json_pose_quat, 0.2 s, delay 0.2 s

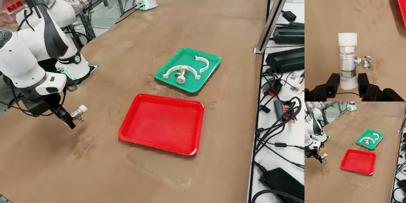R 309 -353 117, -1 0 -100, 97 -23 -1, 33. Camera 838 -536 642, -35 56 -75, 90 41 -12
{"arm": {"position": [0.309, -0.353, 0.117], "rotation": [0.003, -0.785, -0.619, 0.002], "gripper": 0.033}}

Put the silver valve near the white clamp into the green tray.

{"arm": {"position": [0.359, -0.248, 0.119], "rotation": [0.003, -0.780, -0.626, 0.002], "gripper": 0.000}}
